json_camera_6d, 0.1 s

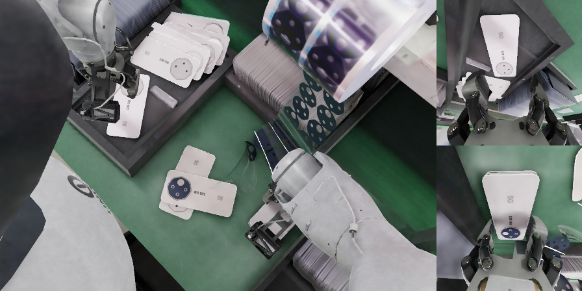R 149 135 949, 0 32 95, -71 -66 22, 71. L -227 -132 948, 0 32 95, -99 -11 4, 82. Camera 965, 0 -32 -95
{"right": {"position": [0.149, 0.135, 0.949], "rotation": [-0.701, 0.678, -0.223, -0.714, -0.664, 0.224], "gripper": 0.071}, "left": {"position": [-0.227, -0.132, 0.948], "rotation": [-0.114, 0.941, -0.318, -0.993, -0.108, 0.037], "gripper": 0.082}}

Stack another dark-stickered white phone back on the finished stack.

{"right": {"position": [0.149, 0.135, 0.949], "rotation": [-0.700, 0.679, -0.223, -0.714, -0.663, 0.225], "gripper": 0.063}, "left": {"position": [-0.227, -0.132, 0.948], "rotation": [-0.114, 0.941, -0.319, -0.994, -0.107, 0.037], "gripper": 0.082}}
